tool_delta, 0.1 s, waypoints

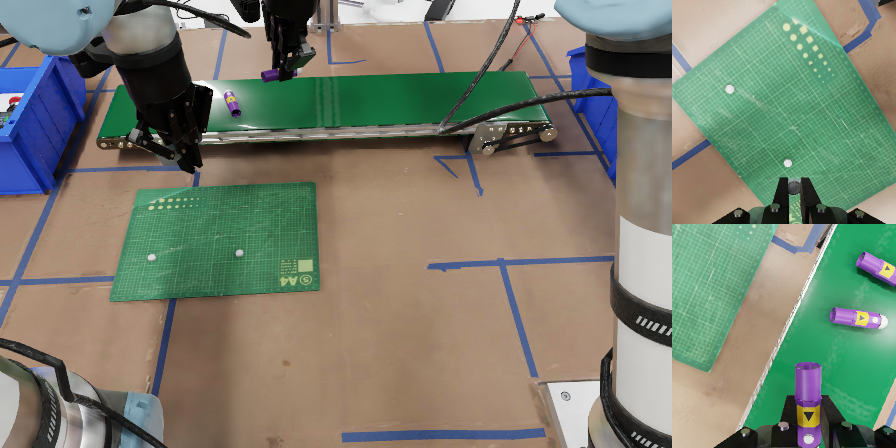R -87 455 705, -19 97 12, -48 -20 86, 18. L -199 466 503, 8 99 -6, 53 0 85, 10. Camera 631, 0 76 65, 100 1 0

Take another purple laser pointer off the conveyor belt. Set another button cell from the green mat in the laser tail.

R506455477473524550482 L498588425499476500490
